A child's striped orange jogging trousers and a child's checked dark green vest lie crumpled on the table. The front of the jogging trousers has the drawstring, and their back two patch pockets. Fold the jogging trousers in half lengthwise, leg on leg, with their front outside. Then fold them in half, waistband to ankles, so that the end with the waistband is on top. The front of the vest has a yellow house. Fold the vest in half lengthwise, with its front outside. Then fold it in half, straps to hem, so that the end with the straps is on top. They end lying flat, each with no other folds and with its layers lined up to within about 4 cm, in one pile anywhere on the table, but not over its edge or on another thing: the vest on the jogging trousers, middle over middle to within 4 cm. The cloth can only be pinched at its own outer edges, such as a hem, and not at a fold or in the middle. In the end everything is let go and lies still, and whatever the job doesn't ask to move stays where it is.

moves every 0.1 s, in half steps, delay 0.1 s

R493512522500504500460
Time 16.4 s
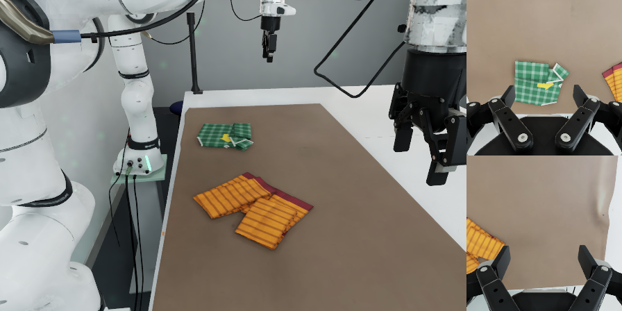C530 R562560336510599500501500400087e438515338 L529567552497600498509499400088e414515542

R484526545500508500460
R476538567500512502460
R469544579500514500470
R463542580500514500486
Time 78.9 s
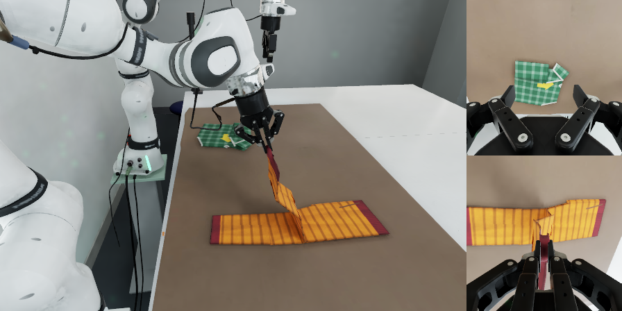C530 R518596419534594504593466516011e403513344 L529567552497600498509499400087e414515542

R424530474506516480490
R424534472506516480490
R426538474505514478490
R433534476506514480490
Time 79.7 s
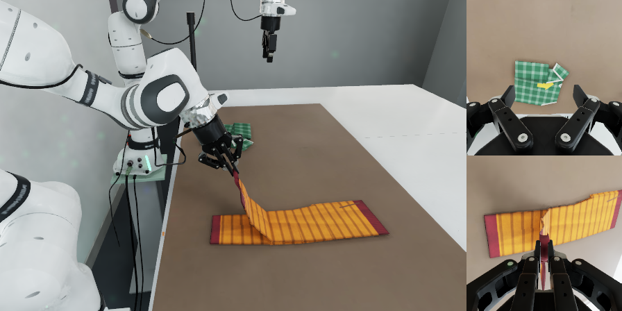C530 R497612416546589502588454508011e382519340 L529567552497600498509499400087e414515542

R453550482505508478490
R460546485505508478490
R464542486503506479490
R474534485504506481490
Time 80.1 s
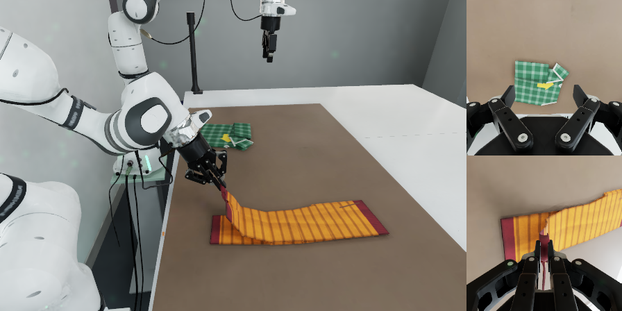C530 R488623415551586502586449506011e376522340 L529567552497600498509499400087e414515542

R483526488504506481490
R491518490504506481490
R500508490504504483490
R504500491504504483490
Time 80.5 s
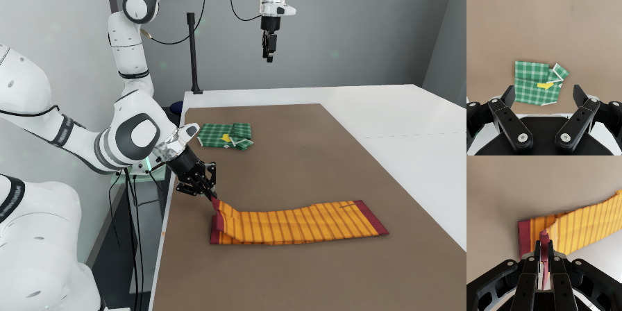C530 R483631414554584501584446505011e373524341 L529567552497600498509499400087e414515542

R508494492505504485490
R509492494505504485490
R509492496503504485490
R512492497503504485490
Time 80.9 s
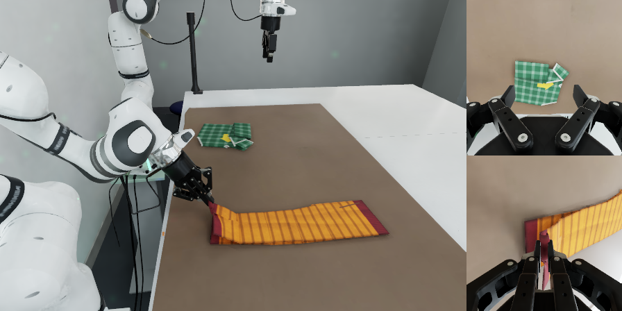C530 R480634413557582501582443505011e372525342 L529567552497600498509499400087e414515542

R512494497505504485490
R514488497505504487490
R516484496506502488490
R518480498504502489490
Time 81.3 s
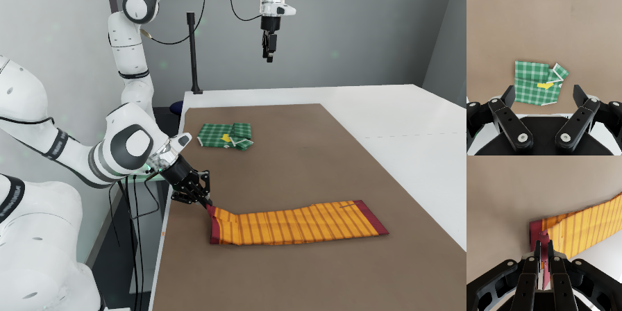C530 R479637413558582500582442504011e371525343 L529567552497600498509499400087e414515542

R518478500504502489490
R518476500504502489490
R518476500506502488490
R516478500504502491490
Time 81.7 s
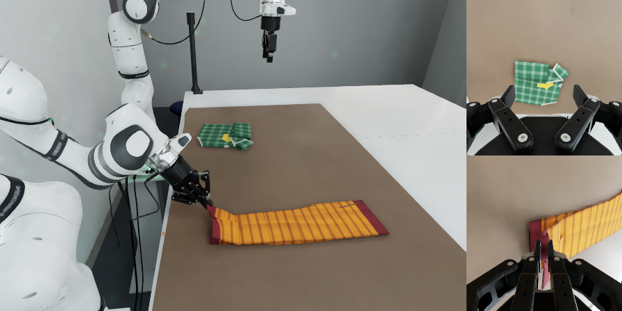C530 R480636413559581501581441504011e370526343 L529567552497600498509499400087e414515542

R512484499503502493490
R506492499
hold
hold
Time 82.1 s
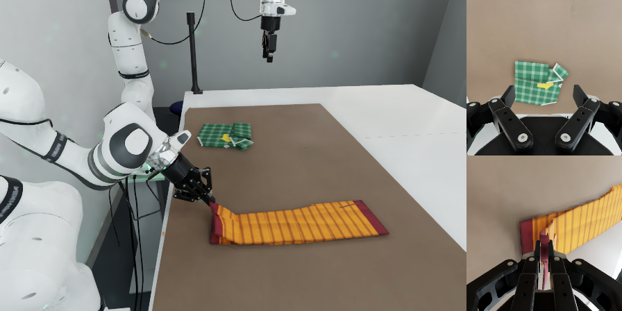C530 R482634413562578501578438502011e368527343 L529567552497600498509499400087e414515542

hold
hold
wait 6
R498502500500500502529
R498502500500500502529
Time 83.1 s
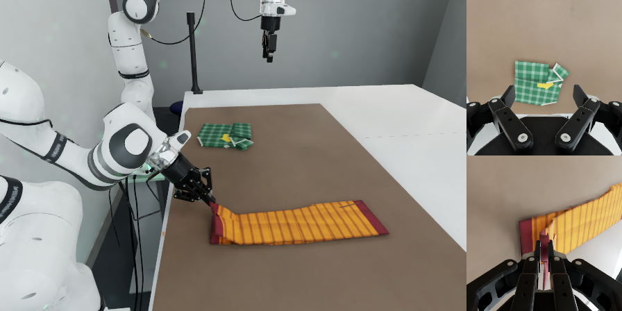C530 R482634413562578501578438502011e368527343 L529567552497600498509499400087e414515542

R498502500500500502529
R498502500500500502518
R498502500500500502505
hold
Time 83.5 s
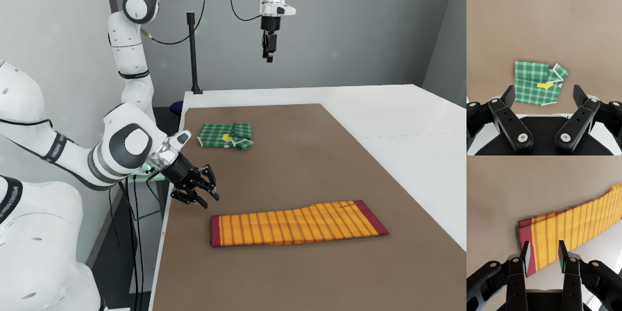C530 R482634413562578501578438502040e368527343 L529567552497600498509499400087e414515542

R498502500
R497504503
R497504503
R497504503
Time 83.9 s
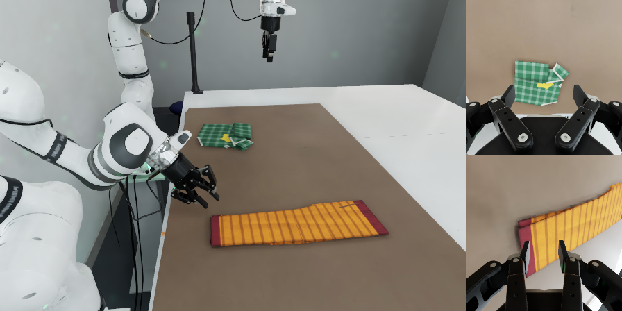C530 R482634413562578501578438502040e368527343 L529567552497600498509499400087e414515542

R497502503
hold
R492476502500498500515
R484450502500498500515
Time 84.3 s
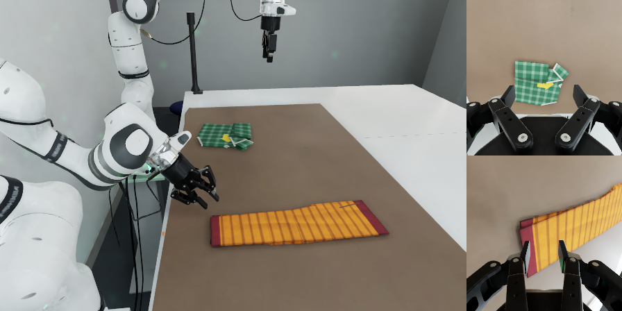C530 R482634413562579501579438502040e369527342 L529567552497600498509499400087e414515542

R502420500500498498514
R522394497
R554402494496498501500
R578424490495498507500
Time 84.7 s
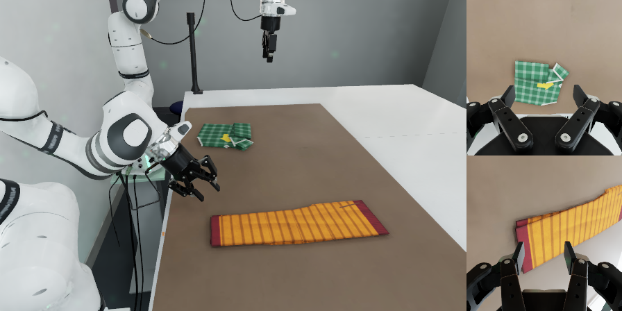C530 R482626414560580504580440501055e370526337 L529567552497600498509499400087e414515542

R590448490495496515500
R572474490493498514500
R577490497493498516500
R580498502494498518500
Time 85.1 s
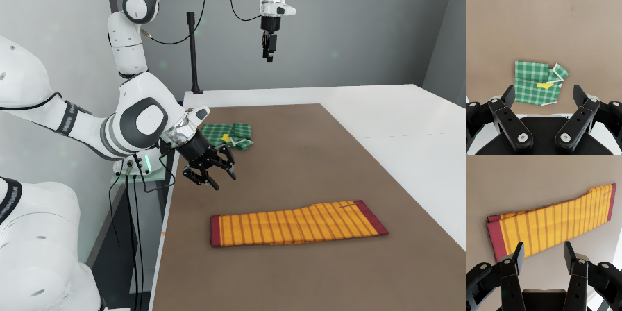C530 R493617412556582505582443502055e375523337 L529567552497600498509499400087e414515542

R593496503494496518500
R575496505495496515500
R579496506495496515500
R582496508495494515500
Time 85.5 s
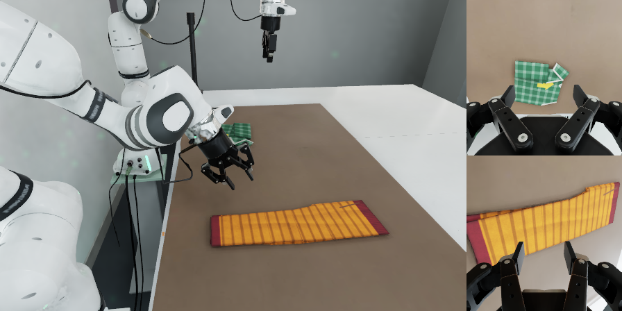C530 R504617412550586505586450503055e387517342 L529567552497600498509499400087e414515542

R592492506495494515500
R573494504494494512500
R577496503495494513500
R579498505493494516500
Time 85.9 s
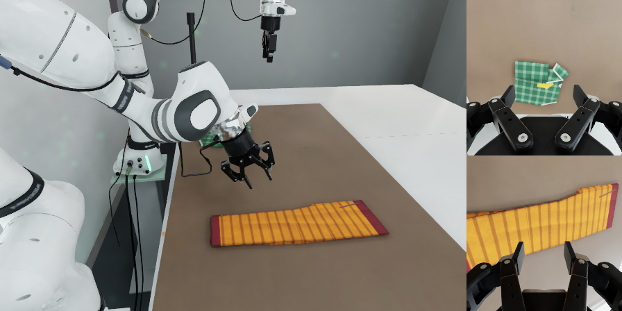C530 R516617412545589506589455504055e401514345 L529567552497600498509499400087e414515542

R587496505493494516500
R569496507495494513500
R574500508495494513500
R576504509495494515500
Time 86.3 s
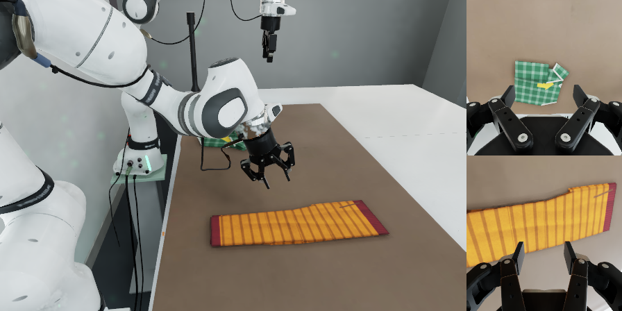C530 R528617411539592506592460505055e413513347 L529567552497600498509499400087e414515542

R584504509496492517500
R568500509495494513500
R571504513495492513500
R573508514495492513500
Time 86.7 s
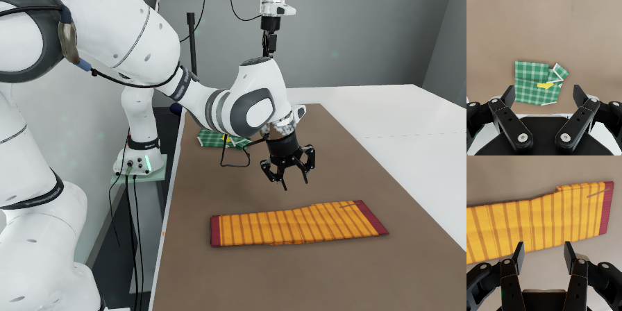C530 R540618411534594506594466506055e426514348 L529567552497600498509499400087e414515542

R581510514495492513500
R563506514496492511500
R567510515496492511500
R571512515496492511500
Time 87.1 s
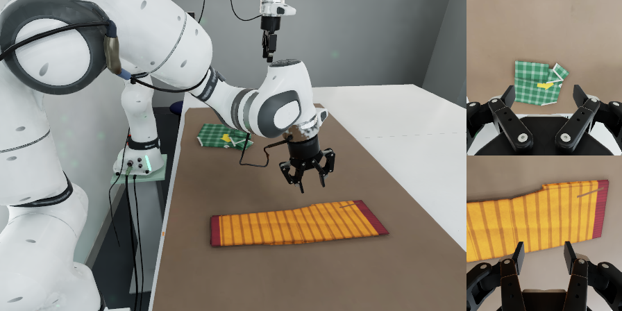C530 R551621410529595505595470507055e438516349 L529567552497600498509499400087e414515542

R579514515494492512500
R561508517496492509500
R564512518496492511500
R566516520496490511500
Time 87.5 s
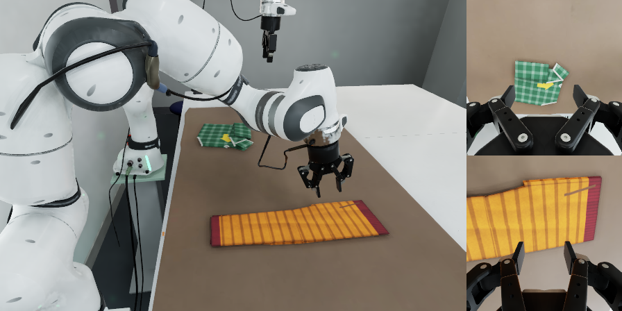C530 R562624410526596504596474508055e450521350 L529567552497600498509499400087e414515542

R576516520497490513500
R558510522498490511500
R565512522498492511500
R567514524496490511500
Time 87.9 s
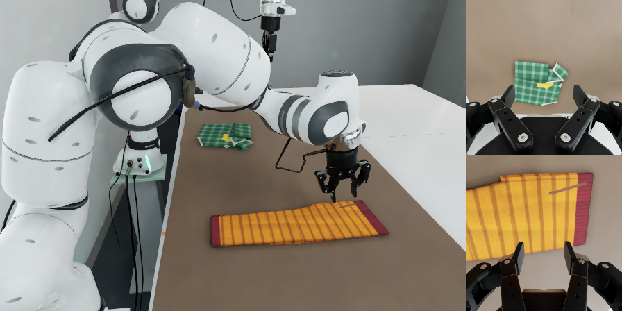C530 R573628409522597504597478510055e461527351 L529567552497600498509499400087e414515542

R575516524497490513500
R558508528498490511500
R562512529500490510500
R560512531498490511500
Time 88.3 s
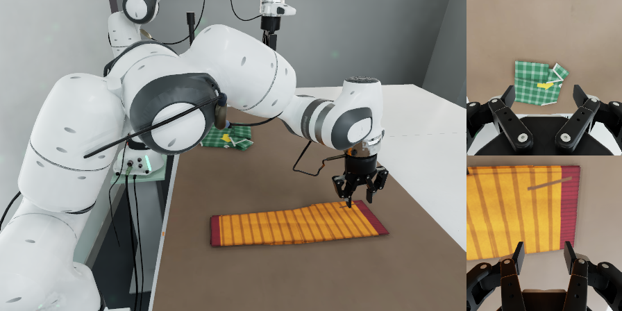C530 R583632408519598502598481511055e470535352 L529567552497600498509499400087e414515542

R558508530498490511500
R553504533498492511500
R535498537500492508500
R527496537499492506500
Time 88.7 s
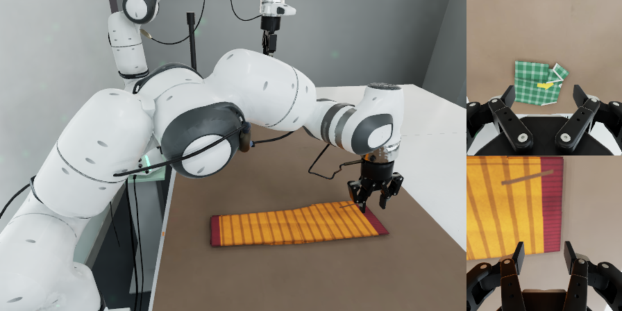C530 R593636408515599502598485512055e479545354 L529567552497600498509499400087e414515542

R521492536499490506500
R514488536499490506500
R512486534501490506500
R510488535501490506500
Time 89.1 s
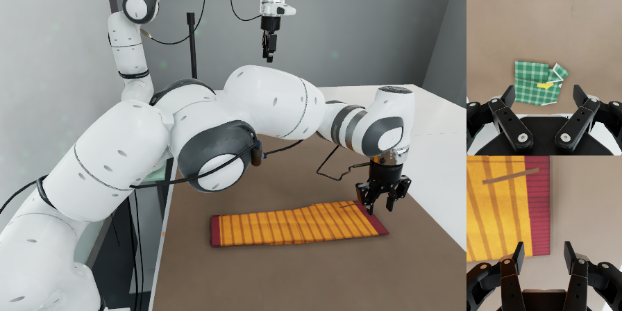C530 R599638408513599501598487512055e483552356 L529567552497600498509499400087e414515542

R508488533501492506500
R506488534499492506500
R504488536499492506500
R498484537501490504500
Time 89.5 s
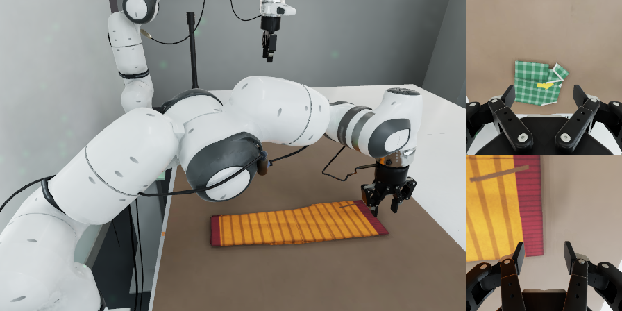C530 R602639408512599501599488512055e486557357 L529567552497600498509499400087e414515542

R494482536501490504500
R487480534501490504500
R485478532501492504500
R483478533501492504500
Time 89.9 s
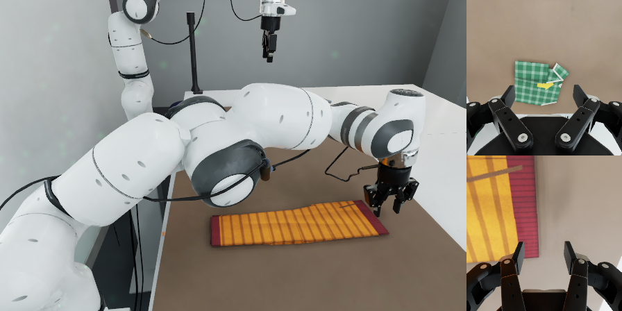C530 R603640408512599501598488513055e487561358 L529567552497600498509499400087e414515542

R481478533501492504500
R482482531501492504500
R487488524500494502500
R492494512
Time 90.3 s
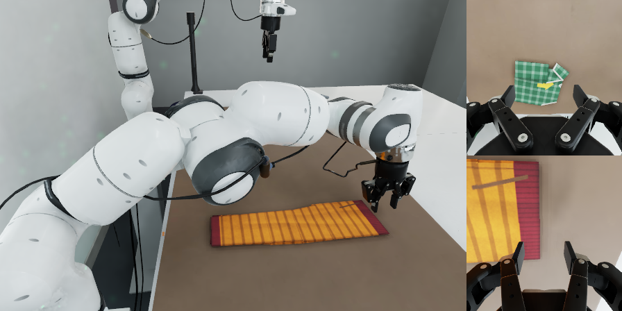C530 R602638411511599501598489515055e487561359 L529567552497600498509499400087e414515542

R497500503
hold
R499502496
R499502496
hold
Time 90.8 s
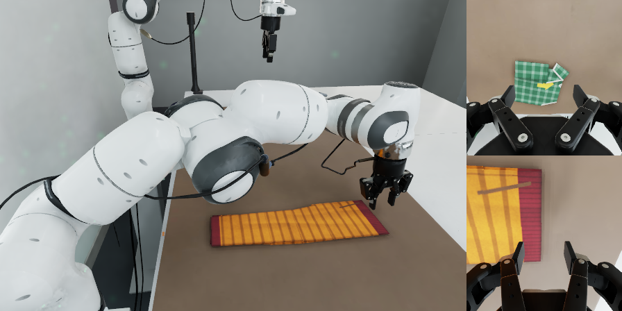C530 R601637413511599501598489517055e486561360 L529567552497600498509499400087e414515542

hold
hold
hold
hold
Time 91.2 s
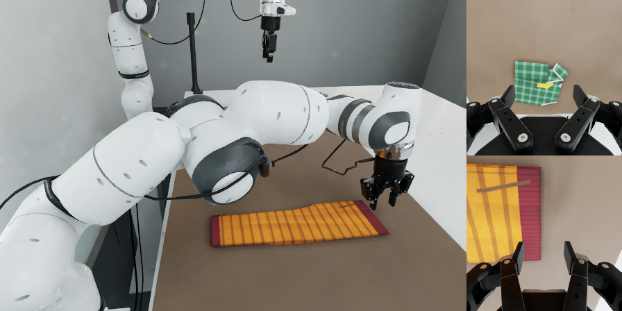C530 R602637412511599501598489517055e486561360 L529567552497600498509499400087e414515542

hold
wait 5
R500514500
R500532500
R502530502
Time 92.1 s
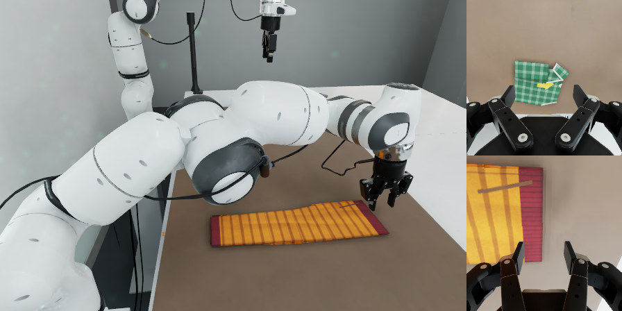C530 R601638412510599501598490517055e487561360 L529567552497600498509499400087e414515542

R502536502
R506536501
R506536501
R508530500
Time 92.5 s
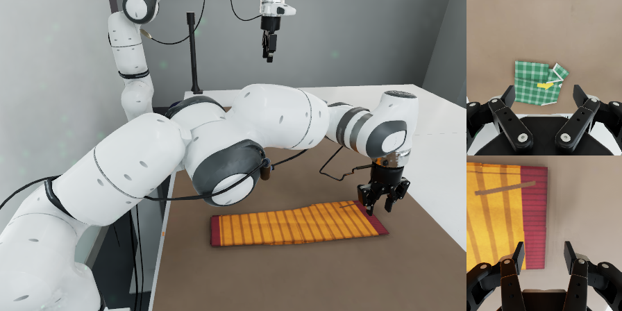C530 R600643412509600502598490517055e487561359 L529567552497600498509499400087e414515542

R508526500
R510522500
R510522500
R510524498
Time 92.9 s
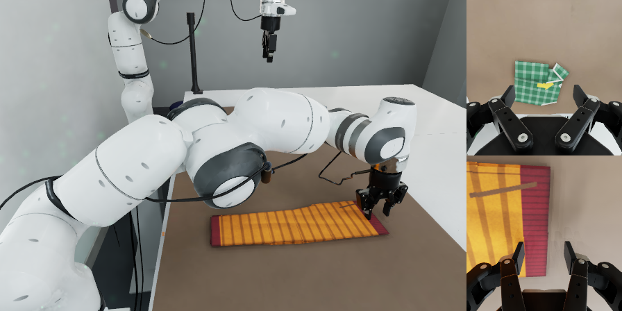C530 R600647412509600502598491517055e487562359 L529567552497600498509499400087e414515542

R510524498
R510518498499502496460
R510514498499502496460
R510516498500502498460
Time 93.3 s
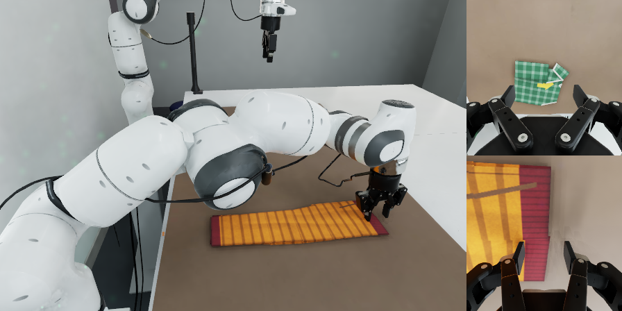C530 R600648413509600502598490517046e488563359 L529567552497600498509499400087e414515542

R508518498500502498463
R505520497498502498479
R505520497498502498486
R505518497498502498487
